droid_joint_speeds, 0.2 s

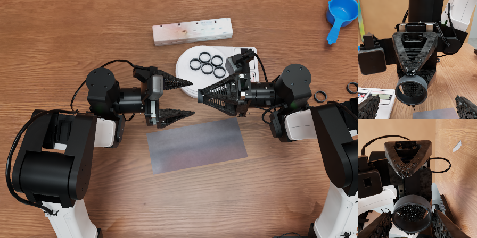R joints 13 115 42 76 -78 95, 334 -5 164, 2 100 -1, -5 -1 -100, 31. L joints -8 114 41 70 81 1, 327 33 167, 1 -100 -1, -100 -1 2, 63. Camera 21 46 901, 33 1 -94, -2 -100 -1

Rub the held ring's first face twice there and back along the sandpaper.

[-0.01, 0.03, 0.03, 0.06, -0.03, 0.05, 1.00, 0.00, 0.02, -0.02, 0.09, -0.01, -0.05, 0.30]
